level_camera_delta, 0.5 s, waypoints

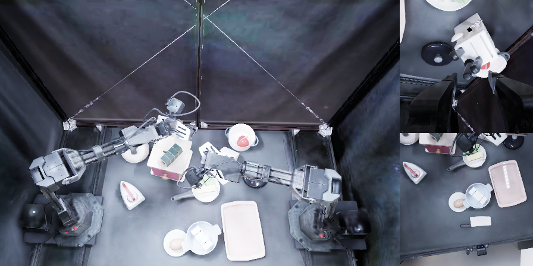R 98 1041 398, 22 92 31, -54 -15 83, 40. L -28 1053 562, 54 65 53, -81 24 53, 66. Camera 1242, 2 89 45, 100 -2 0

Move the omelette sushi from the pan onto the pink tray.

R418625442491544501501 L499505500499500501501
